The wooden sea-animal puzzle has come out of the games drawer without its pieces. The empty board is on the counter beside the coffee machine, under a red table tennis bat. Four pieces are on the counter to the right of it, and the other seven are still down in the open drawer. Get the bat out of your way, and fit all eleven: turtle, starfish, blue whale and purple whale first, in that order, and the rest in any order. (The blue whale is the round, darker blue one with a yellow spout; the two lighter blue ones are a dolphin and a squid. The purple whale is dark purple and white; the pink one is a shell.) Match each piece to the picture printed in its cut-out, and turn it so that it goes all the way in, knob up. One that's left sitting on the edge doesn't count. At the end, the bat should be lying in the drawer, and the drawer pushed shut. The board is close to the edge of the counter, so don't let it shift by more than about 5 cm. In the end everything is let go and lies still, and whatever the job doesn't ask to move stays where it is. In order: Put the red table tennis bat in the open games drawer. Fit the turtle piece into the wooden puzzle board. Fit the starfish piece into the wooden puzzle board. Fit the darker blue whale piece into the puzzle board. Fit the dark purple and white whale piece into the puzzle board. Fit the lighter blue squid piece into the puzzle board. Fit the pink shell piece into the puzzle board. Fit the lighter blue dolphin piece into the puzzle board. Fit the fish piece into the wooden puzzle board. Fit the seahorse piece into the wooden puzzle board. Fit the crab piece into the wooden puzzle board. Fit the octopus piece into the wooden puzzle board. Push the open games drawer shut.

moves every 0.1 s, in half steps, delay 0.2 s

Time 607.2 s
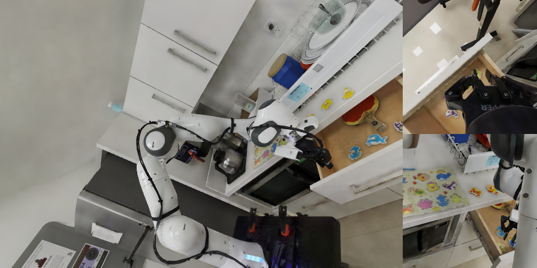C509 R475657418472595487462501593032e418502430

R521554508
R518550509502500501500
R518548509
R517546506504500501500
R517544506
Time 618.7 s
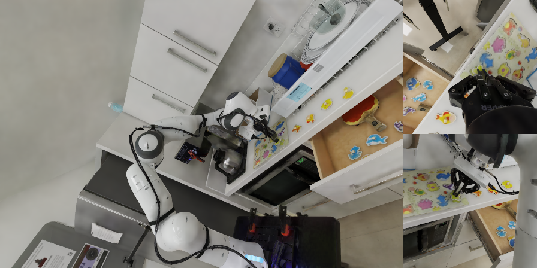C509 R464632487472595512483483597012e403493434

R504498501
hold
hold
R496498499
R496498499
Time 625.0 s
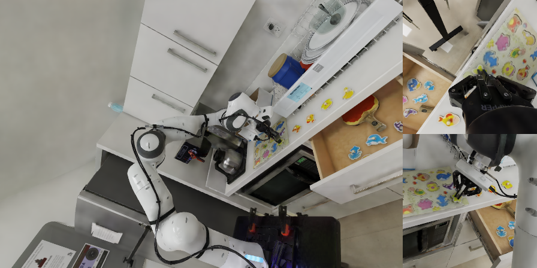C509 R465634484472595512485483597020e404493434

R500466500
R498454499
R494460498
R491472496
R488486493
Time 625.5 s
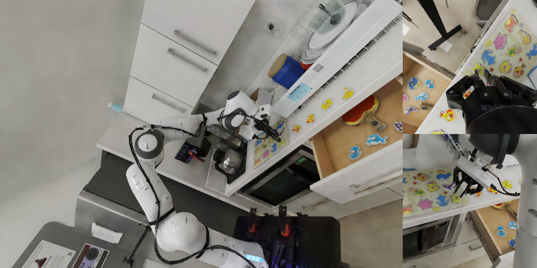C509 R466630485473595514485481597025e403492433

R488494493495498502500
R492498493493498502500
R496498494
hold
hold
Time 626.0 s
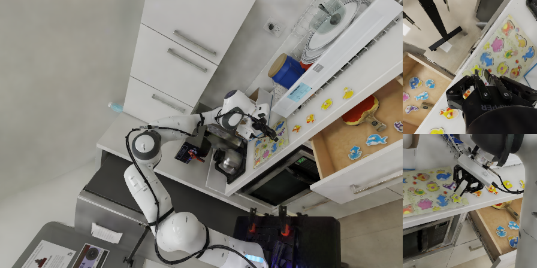C509 R464628484472595512484483597025e402490432

hold
hold
hold
hold
hold
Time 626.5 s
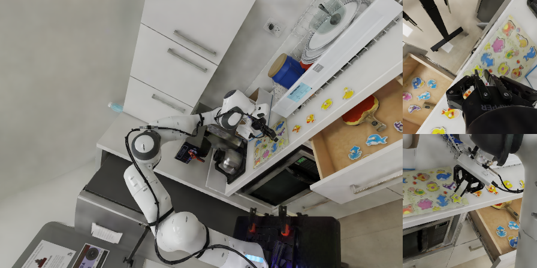C509 R464628484472595511485484597025e401490433

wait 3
R500508504497498486506
R500514506491494473506
R500522506486492458505
R492528503482490452500
R489530500487492461500
R491528495491494473500
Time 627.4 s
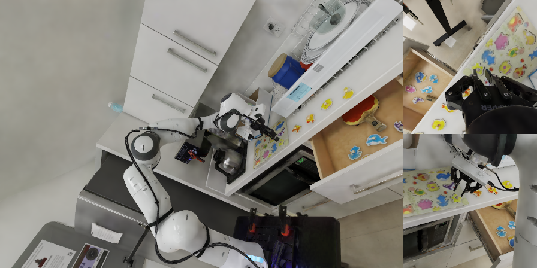C509 R465630486486599505479492598032e398490435

R500526489495498481500
R510526485497498486500
R514528486498500489500
R511532489497500490500
R509532493498500493500
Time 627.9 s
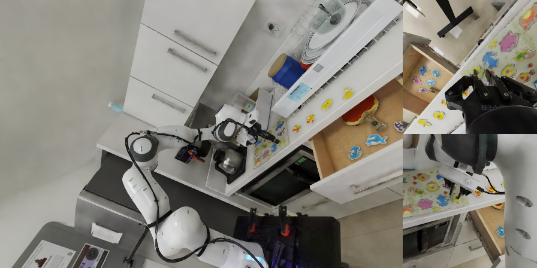C509 R463633486497600501477498597032e392490438

R508528495498500495500
R508522497
R509518499
R508514501
R508514501
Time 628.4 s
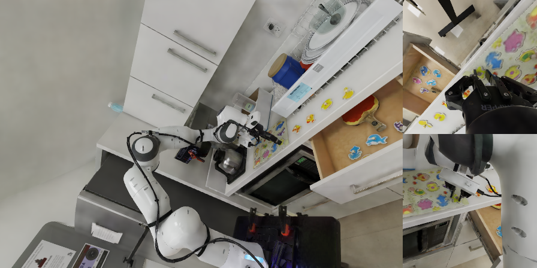C509 R463635485497600500477500597032e392491439

R506514502
R504512501
R501508503
R500502504
R500500504
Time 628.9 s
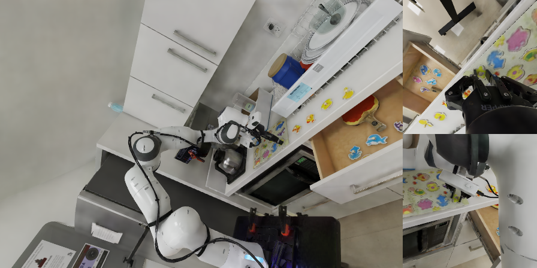C509 R464637484500600499476501597032e393492440

hold
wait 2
R499498502502500501468
R499498502502500501468
R499498502502500501470
R501500498500500500481
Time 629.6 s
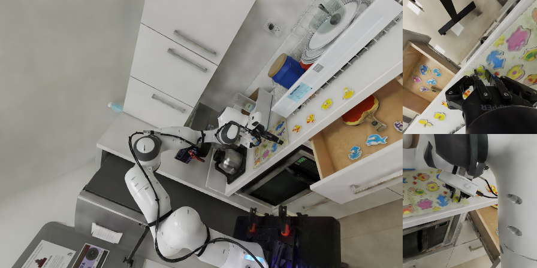C509 R464637485500600500477500597019e393492440

R499500497500498500488
R499500497500498500488
R499492497500498500488
R499486497
R499478497
R499470497
R499464497
R499458497
R497464497489500496490
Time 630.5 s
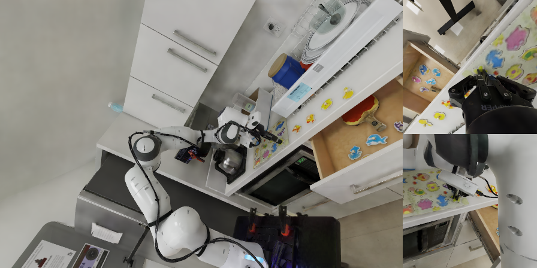C509 R465636486500600500477500597012e392492440

R495472496476500491490
R493484495469502490490
R494496500468502488490
R501504496476502491490
R508504490481502493490
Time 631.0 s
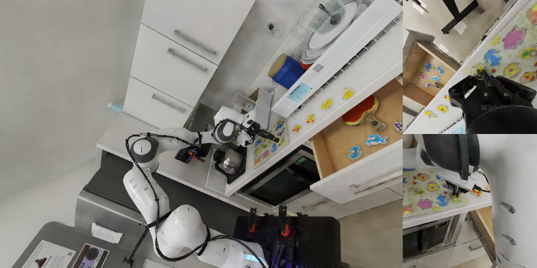C509 R464632487504600492477509597012e388491442

R512500485487502495490
R512494485488500498490
R511492487490500498490
R506490490492500499490
R505492493494500500490
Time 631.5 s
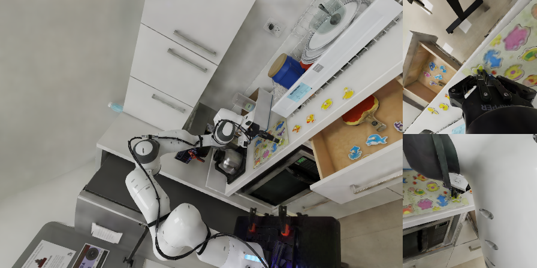C509 R464634487507599487478515596012e385494445

R501496496
hold
hold
hold
hold
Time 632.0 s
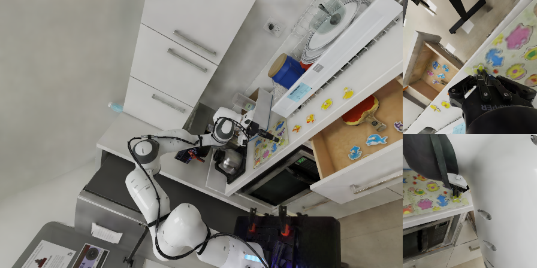C509 R465633486507598484478517596012e385494445

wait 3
R499500497501502498490
R500498496501506498490
R500498496
R498500495
R495506496
R495510496
R495512496
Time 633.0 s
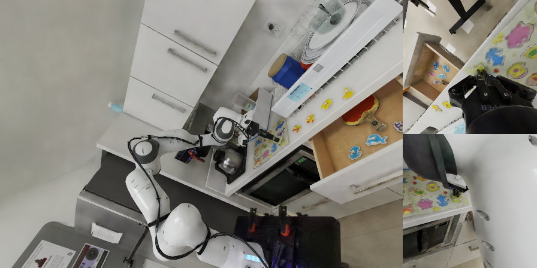C509 R465633486507598483480518596012e385494445

R497514497
R496512499
R497512501
R499510504
R498510506
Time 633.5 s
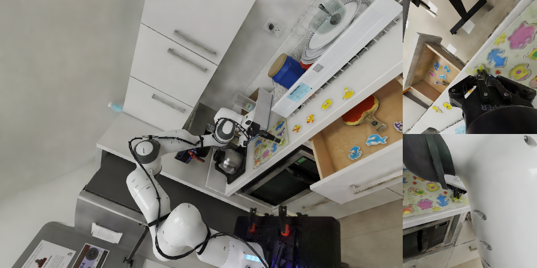C509 R465635484507598482480519596012e385495446

R498508506
R497506507
R499506508
R499504508
R499504508
R498504506
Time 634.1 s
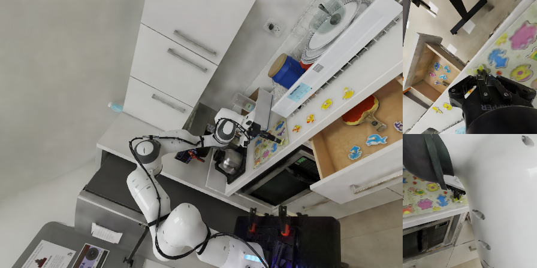C509 R465635484508598482480519596012e385495446

R497504501
hold
hold
hold
hold
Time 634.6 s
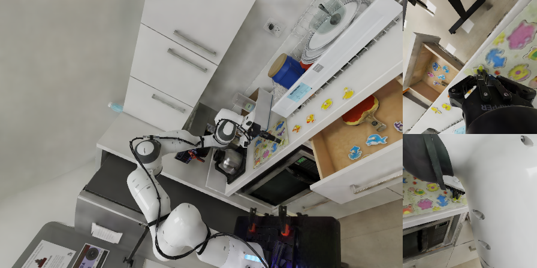C509 R465636485508598483481518597012e385495446

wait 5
R497498503
R496498505
R495498507
R495496507
R497496507
R496496509
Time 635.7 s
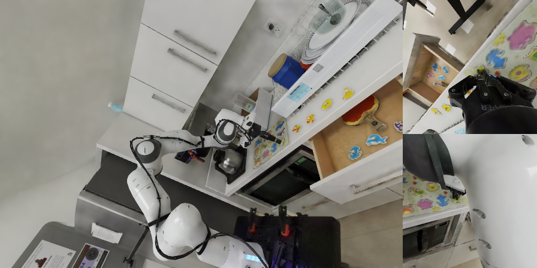C509 R464636485508598484481518597012e385495446

R496496509
R496496509
R496496509
R496494509
R497494507
R498496506
R499496504
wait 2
